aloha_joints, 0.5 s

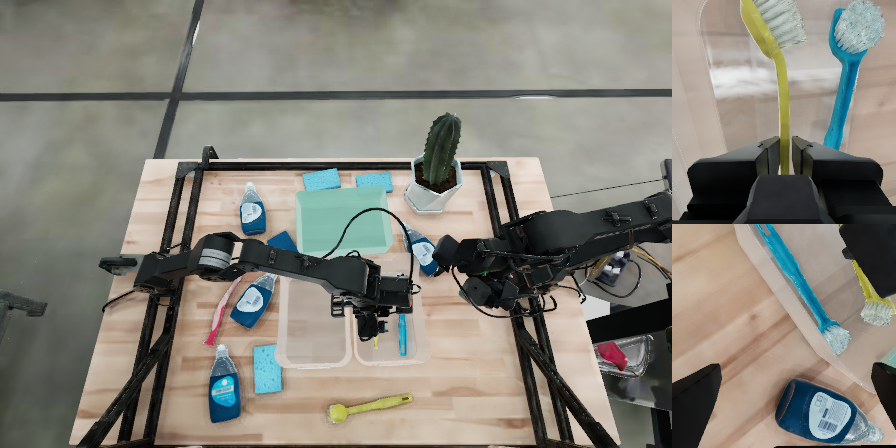R joints 11 62 54 -63 -1 -46, -44 -234 170, -7 34 -94, 54 80 25, 79. L joints -7 141 121 -56 2 83, -75 -76 50, -7 -27 -96, 0 -96 27, 7. Camera -255 13 928, 42 1 -91, 0 -100 -1
[-0.121, 2.469, 2.109, -0.975, 0.028, 1.451, 0.09, 0.196, 1.078, 0.946, -1.093, -0.009, -0.811, 0.99]

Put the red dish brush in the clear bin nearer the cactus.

[-0.121, 2.452, 2.113, -0.997, 0.028, 1.450, 0.28, 0.196, 1.078, 0.946, -1.093, -0.009, -0.811, 0.99]
